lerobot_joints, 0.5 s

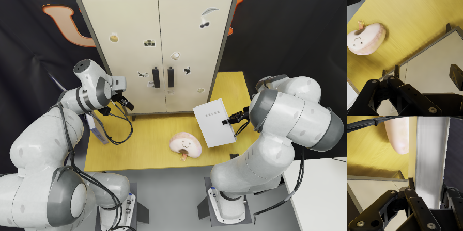R joints -2 1 -33 -149 45 107 -103, 336 -316 332, 3 80 -60, -62 48 62, 36. L joints -8 -28 3 -152 -17 130 49, 404 195 452, 11 -25 -96, 69 71 -11, 76. Camera -154 -5 1313, 49 -3 -87, -7 -100 -1
{"right_j1.pos": -1.9, "right_j2.pos": 0.8, "right_j3.pos": -33.1, "right_j4.pos": -148.9, "right_j5.pos": 45.1, "right_j6.pos": 107.2, "right_j7.pos": -102.7, "right_grip.pos": 41, "left_j1.pos": -8.0, "left_j2.pos": -28.3, "left_j3.pos": 2.7, "left_j4.pos": -152.0, "left_j5.pos": -16.6, "left_j6.pos": 129.9, "left_j7.pos": 48.7, "left_grip.pos": 86}

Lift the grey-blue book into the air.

{"right_j1.pos": -10.2, "right_j2.pos": 18.3, "right_j3.pos": -36.3, "right_j4.pos": -141.7, "right_j5.pos": 56.3, "right_j6.pos": 98.1, "right_j7.pos": -103.3, "right_grip.pos": 0, "left_j1.pos": -1.1, "left_j2.pos": -23.2, "left_j3.pos": 3.9, "left_j4.pos": -151.6, "left_j5.pos": -12.4, "left_j6.pos": 133.0, "left_j7.pos": 38.7, "left_grip.pos": 86}
